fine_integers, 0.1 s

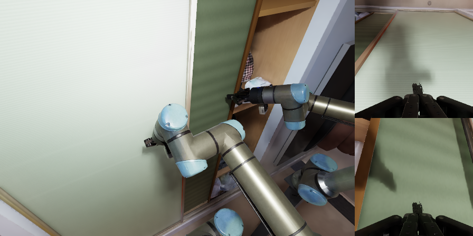R 406 29 1480, 80 37 -46, -42 91 0, 0. L 339 443 1442, 50 0 -87, 0 100 0, 0. Camera -155 615 2063, 64 -34 -69, -47 -88 0
40564,2932,148024,-4438,20157,2673,0,33882,44299,144239,-40,26162,-1,33

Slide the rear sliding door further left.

40591,1669,147896,-4543,20138,2738,0,33876,44289,144238,-40,26151,-2,0
